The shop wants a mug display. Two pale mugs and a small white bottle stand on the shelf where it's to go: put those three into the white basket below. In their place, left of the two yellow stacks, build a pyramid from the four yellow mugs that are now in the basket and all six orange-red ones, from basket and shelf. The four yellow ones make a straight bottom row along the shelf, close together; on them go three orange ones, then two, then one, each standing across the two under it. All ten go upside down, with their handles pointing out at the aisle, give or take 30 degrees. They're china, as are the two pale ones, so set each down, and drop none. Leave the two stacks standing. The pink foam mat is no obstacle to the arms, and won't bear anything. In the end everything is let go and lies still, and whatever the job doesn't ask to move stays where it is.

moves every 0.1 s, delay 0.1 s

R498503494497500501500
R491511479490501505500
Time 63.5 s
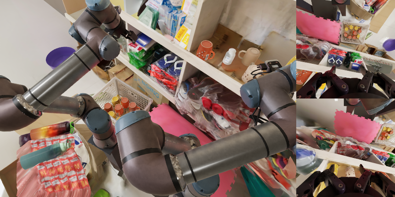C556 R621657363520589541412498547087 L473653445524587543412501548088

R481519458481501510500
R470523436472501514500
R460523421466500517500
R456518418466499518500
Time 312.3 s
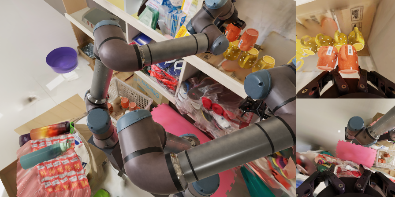C556 R606665335500600500412500547087 L616642465564564543443502582064

L502501502
L502502501
L501502501
L501503501
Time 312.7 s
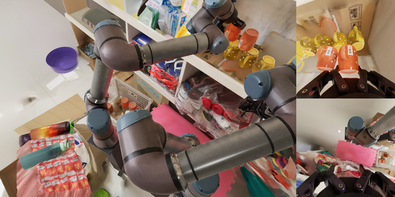C556 R606665335500600500412500547087 L616642465565564542445501584064

L501503501500501500490
L501503501
L501504501500502500490
L501504500
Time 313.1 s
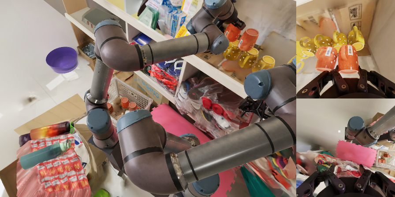C556 R606665335500600500412500547087 L617643466565564541446501584064

L501504500
L501505500500502501490
L501504500
L500503501
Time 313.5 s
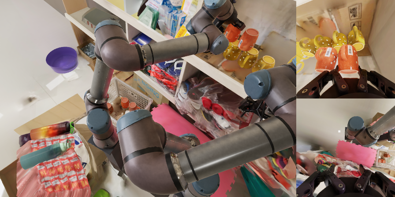C556 R606665335500600500412500547087 L617644466565564541447501585064

L500502500
hold
hold
hold
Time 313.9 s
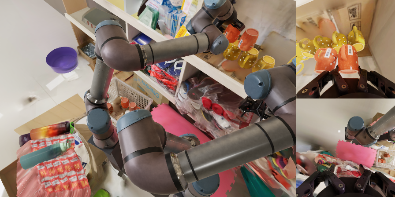C556 R606665335500600500412500547087 L617644466565565540448500585064

L500500500
L500501500
hold
L500502500
L500502500
L500503500
L500503500
L500503500
L500503500
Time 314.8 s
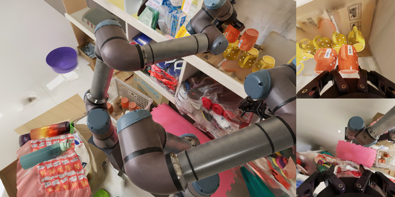C556 R606665335500600500412500547087 L617645466565565540448500585064

L500503500
L500502500
L500502500
L500503500
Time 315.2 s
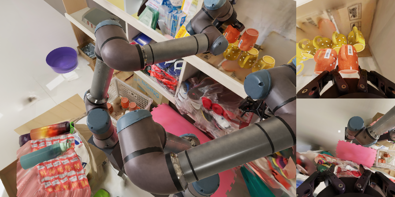C556 R606665335500600500412500547087 L617645466565564540448500585064

L500503500
L500500500
hold
L500499500
L499498500
hold
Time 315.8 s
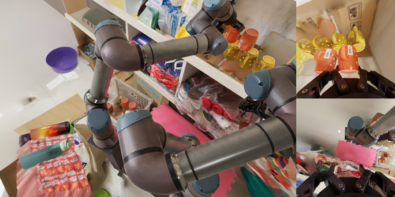C556 R606665335500600500412500547087 L617645466565564540448500585064

hold
hold
hold
L500498500500500499524
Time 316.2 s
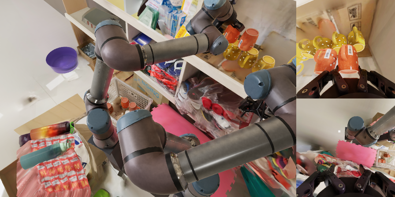C556 R606665335500600500412500547087 L617645466565565540448500585064

L500498500500500499524
L500498500500500499524
L500498500500500499524
L497493497503500499523
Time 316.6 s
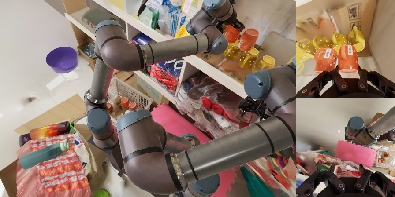C556 R606665335500600500412500547087 L617645466565564540448500585075

L494488495506501498505
L492486492512501495500
L492484490517501492500
L492485489520501490500
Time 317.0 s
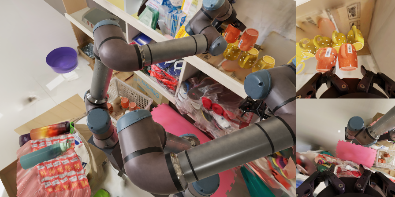C556 R606665335500600500412500547087 L616642465567561542448498585088

L492485488521500489500
L493490491516500491500
L495493493511500494500
L497497496506500497500
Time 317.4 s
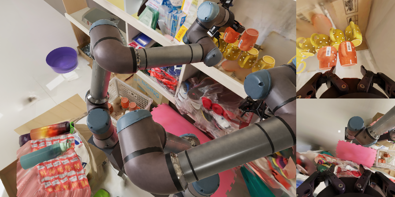C556 R606665335500600500412500547087 L614639463572547551448488585088

L499499498503500499500
hold
hold
hold
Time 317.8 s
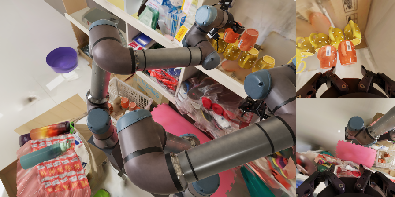C556 R606665335500600500412500547087 L614638462573544553448486584088

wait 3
L498503498
L493509493
L485517485500500502500
L474527476500501503500
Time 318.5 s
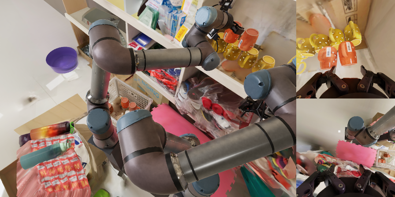C556 R606665335500600500412500547087 L613639461573544553448486584088

L462539467501501505500
L450551459501502507500
L437562453502502508500
L425571449502503509500
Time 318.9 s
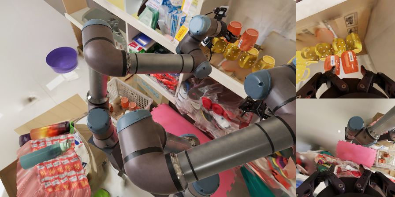C556 R606665335500600500412500547087 L605648454571547552449483584088

L414579447503503510500
L431562460502503508500
L425566461502503508500
L419569463503503508500
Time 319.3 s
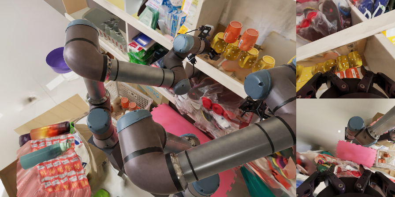C556 R606665335500600500412500547087 L587665442569551551453478585088

L409576462503503509500
L402580464504503509500
L423562473503502507500
L424560477503502507500
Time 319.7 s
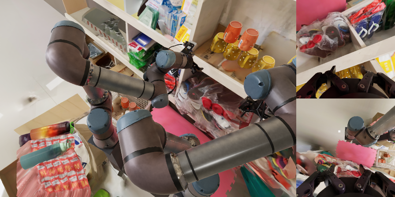C556 R606665335500600500412500547087 L567682432566555551457472586088

L428556481503502506500
L430554483503502506500
L437548486503502505500
L451537490502502504500
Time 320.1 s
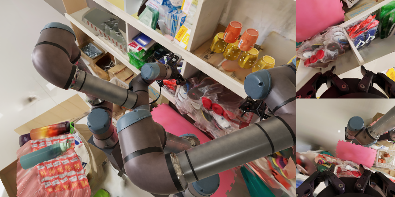C556 R606665335500600500412500547087 L549696427564558551460468586088

L468524494501501503500
L481514497
L491507499
L496504500
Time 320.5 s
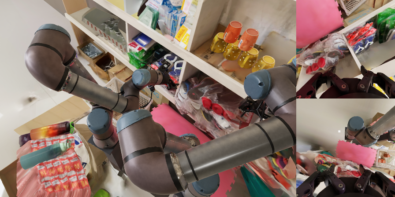C556 R606665335500600500412500547087 L541703425563559551462466586088

L498502500
hold
hold
hold
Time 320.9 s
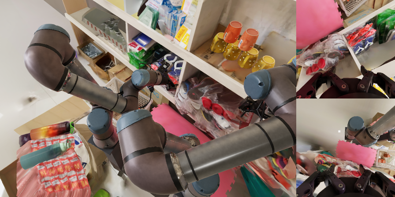C556 R606665335500600500412500547087 L539703425562559551462466586088

hold
L500503502
L498512508499498502500
L494527516497495504500
L488546527495491507500
L479566537493486510500
L469585546491482513500
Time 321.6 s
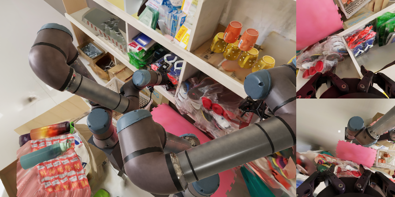C556 R606665335500600500412500547087 L538709428559562552460466585088

L456601553489479515500
L441615556487476516500
L450591543489481513500
L438598541487479513500
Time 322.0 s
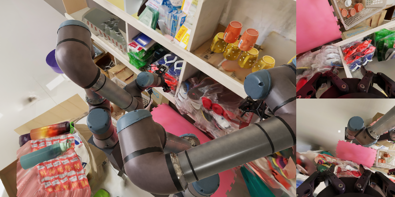C556 R606665335500600500412500547087 L531728439544571555451468581088

L426604537486477513500
L439583528489482510500
L426592525487479511500
L415596519486477511500
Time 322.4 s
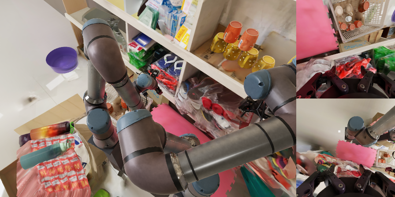C556 R606665335500600500412500547087 L513755449525581552439471574088

L430577513488482509500
L420582508487480510500
L416581501486479509500
L411582495486478509500
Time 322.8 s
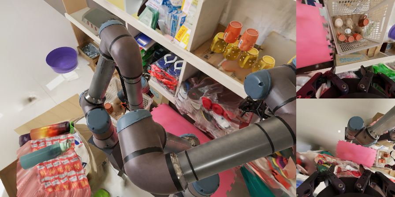C556 R606665335500600500412500547087 L495775453509588546430473566088

L414577490487479508500
L425565487488482507500
L443548488491486505500
L462531491494491503500
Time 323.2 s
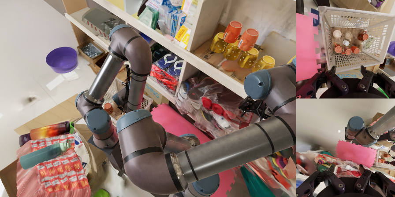C556 R606665335500600500412500547087 L477792451497593538422474557088

L478518494497495502500
L489509497498498501500
L495505499
L498502499
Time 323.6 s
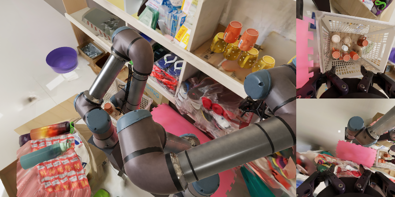C556 R606665335500600500412500547087 L468799449492594533418475552088

hold
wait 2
L502507504500498499500
L505523513499494497500
L509547526498487493500
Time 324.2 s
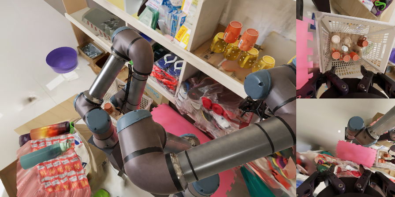C556 R606665335500600500412500547087 L467800449492594532418475552088

L509574539497480489500
L505598548496475485500
L497615551496472483500
L495593540497477486500
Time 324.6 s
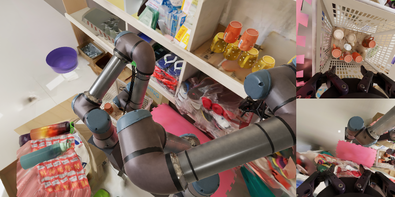C556 R606665335500600500412500547087 L469815457495596529410483540088

L488594535498478486500
L484586528498480488500
L485572521499484490500
L488551514499488493500
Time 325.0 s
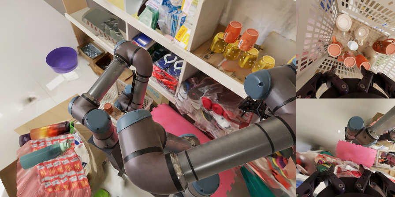C556 R606665335500600500412500547087 L467839466501597526403495523088

L492532508500493496500
L496516504500496498500
L498508502
L499503501
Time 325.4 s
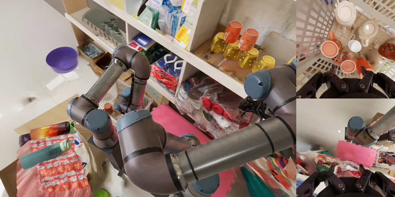C556 R606665335500600500412500547087 L464848469503597525401499515088

hold
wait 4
L501507503
L501522507
L501530509
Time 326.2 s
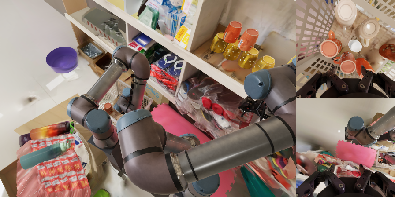C556 R606665335500600500412500547087 L464849469503597526401500514088

L500527507
L500519505
L500511503
L500506501
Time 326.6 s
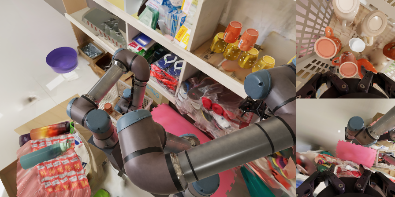C556 R606665335500600500412500547087 L465855471503597526401500514088

L500503500
L500502500
hold
hold
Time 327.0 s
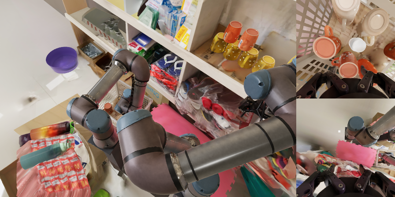C556 R606665335500600500412500547087 L465857471503597526401500514088

hold
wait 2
L500499500500500500460
L500499500500500499460
L500499500500500499460
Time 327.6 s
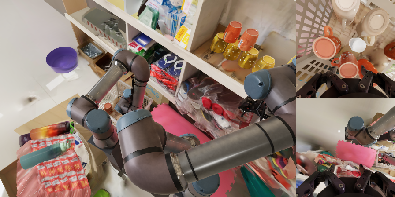C556 R606665335500600500412500547087 L465857471503597526401500515088

hold
L500499500500500500460
L500500500500500500460
L500492500500500501460
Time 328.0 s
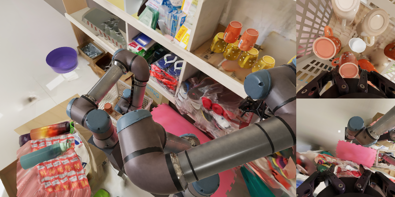C556 R606665335500600500412500547087 L464857471504597525401500515066

L499485500500500501460
L499476499500499502490
L498470498
L497463496499499504490
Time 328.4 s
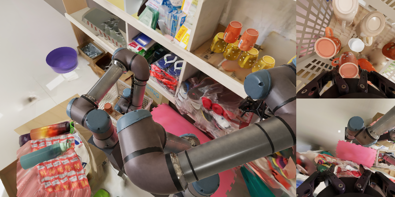C556 R606665335500600500412500547087 L464854471503597525401499514066

L497457495499499505490
L497449493499499506490
L497443491499499507490
L500434490498499507490
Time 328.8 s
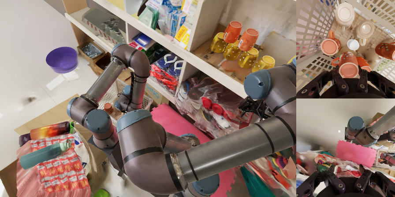C556 R606665335500600500412500547087 L463844470499597525401496514066

L502427488498500508490
L509419488498502508490
L515413488498503507490
L523411490498505506490
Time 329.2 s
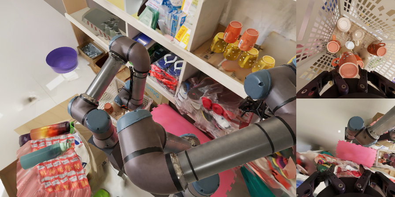C556 R606665335500600500412500547087 L464829468494597523401491513066

L520431492499504504490
L524432493499505503490
L528432494500505502490
L533428495500506501490
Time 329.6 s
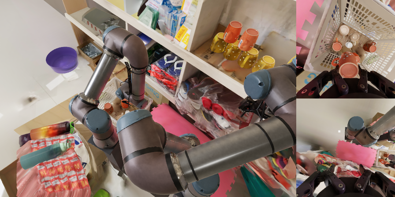C556 R606665335500600500412500547087 L469810466491597522402487517066

L537423495500507501490
L539420495501507500490
L540417496502507499490
L531436497502505499490
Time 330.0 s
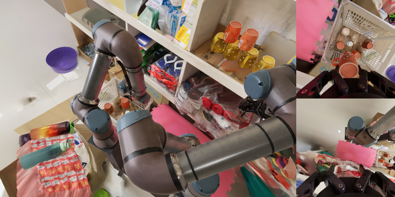C556 R606665335500600500412500547087 L478790465491597523404486523066

L531434498503505499490
L532431499505505498490
L535422500506505497490
L538415500508505496490
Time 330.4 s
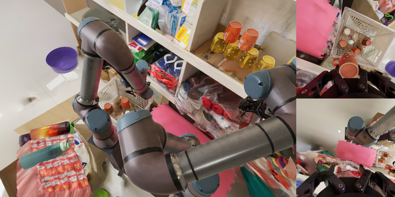C556 R606665335500600500412500547087 L486773464493597525405486527066

L529433500506504497490
L530431499507504497490
L531429498507505496490
L535422497508505495490
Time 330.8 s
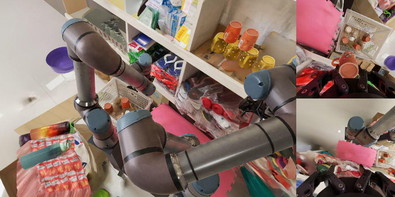C556 R606665335500600500412500547087 L493758464497595530405487529066

L539416494508506494490
L530434495506505496490
L532433492506505495490
L533431488505506495490
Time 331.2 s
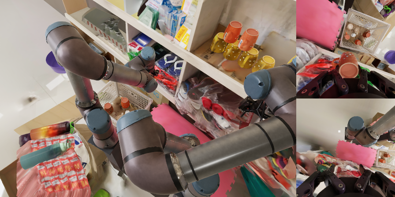C556 R606665335500600500412500547087 L502738463502593537406489533066

L538425485505507495490
L540423481505508494490
L540423479505509494490
L541424476505509494490
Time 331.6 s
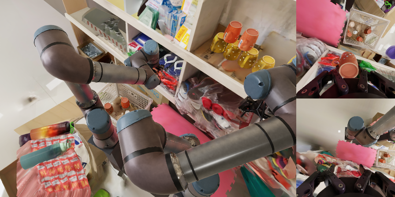C556 R606665335500600500412500547087 L511721460508591540408492538066

L542425474504510494490
L544424471504511494490
L534442477503508496490
L536440475502509496490
